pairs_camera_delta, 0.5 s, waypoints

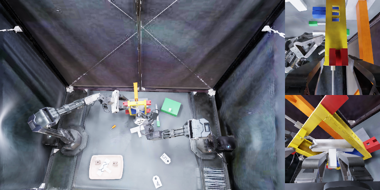R -27 120 1183, -35 -66 67, 72 27 64, 18. L -98 61 1134, 77 25 59, -6 -89 45, 42. Camera 1236, 0 -45 -89

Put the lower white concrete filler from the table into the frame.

R: position x=-4 y=+7 z=+5 rotation rx=+0.8 ry=+6.0 rz=-2.7 grip=-18 | L: position x=+0 y=+0 z=+0 rotation rx=+0.0 ry=+0.0 rz=+0.1 grip=-41
